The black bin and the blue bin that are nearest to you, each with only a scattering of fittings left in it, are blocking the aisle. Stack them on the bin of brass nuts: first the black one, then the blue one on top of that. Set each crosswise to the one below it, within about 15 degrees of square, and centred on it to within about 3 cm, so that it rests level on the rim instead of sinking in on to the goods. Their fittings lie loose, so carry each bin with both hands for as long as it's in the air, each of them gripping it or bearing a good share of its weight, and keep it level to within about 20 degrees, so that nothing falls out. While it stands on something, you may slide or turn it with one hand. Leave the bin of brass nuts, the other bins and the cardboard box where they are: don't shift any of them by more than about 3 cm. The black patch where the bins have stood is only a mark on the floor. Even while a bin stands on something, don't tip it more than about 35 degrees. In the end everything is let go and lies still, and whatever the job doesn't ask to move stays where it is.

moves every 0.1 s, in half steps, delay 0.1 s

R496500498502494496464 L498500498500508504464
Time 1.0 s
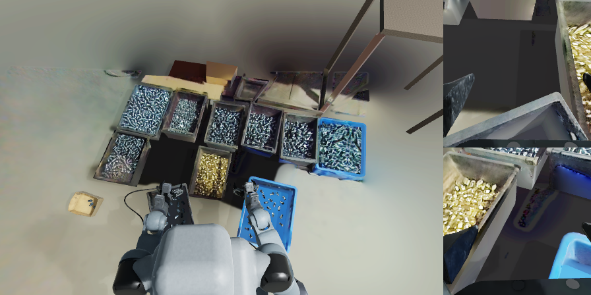C567 R529830339485559580598498520102e571769194 L432829336513556582599498486102e409773186

R492500496503486490464 L498498496498516506464
R486500491505476484473 L492496494497526512473
R481500489505472482491 L490494493497534514492e397468523
R477498489505470480500 L484492493497536514500e388460528
R473498489507468480500e562472531 L488494491497536514500
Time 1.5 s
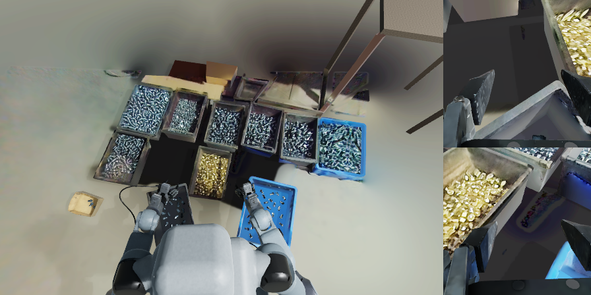C567 R526829337478558578592486536067e580765197 L430829334526560576594504465066e394768189

R471494488507468480500e560472535 L489496487499536514500
R471498486507468480500 L485496487499538514500
R467496484507468480500 L483498487497538514500
R467498484507468478500 L479496489497536514500
R463496484507466480500 L481496485499536512500
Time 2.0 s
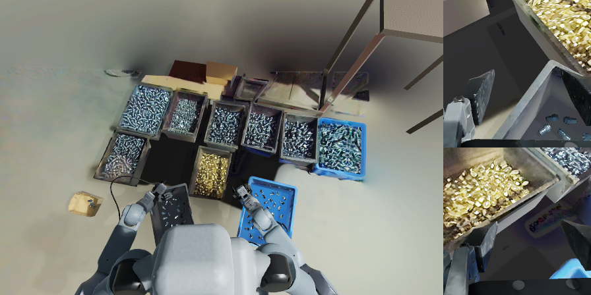C567 R519829334467558574575468558067e592759205 L427828329542565563576513436066e373757198

R461496482507466480500 L481500483499536512500
R461496482507468478500 L481502481497536512500
R459496480507468478500 L481500481497536512500
R459496480507466480500 L479498481499536512500
R459496480507466480500 L479500479499536512500
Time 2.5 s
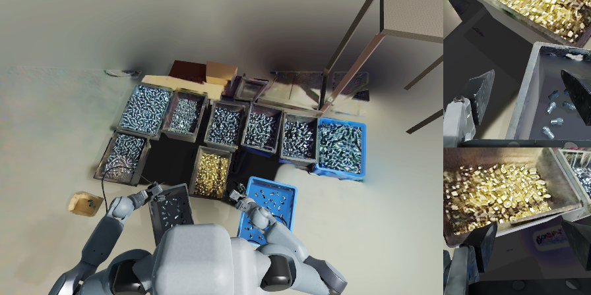C567 R510828329458561567547452574067e600755214 L423827324554570546549518415066e360746207

R459496482507468480500 L479502477499534512500
R457498480507468478500 L479502477499534510500
R457498480507468478500 L479502475499534510500
R455498478507468480500 L477502477499534510500
R455498480507466480500 L479502475499534510500
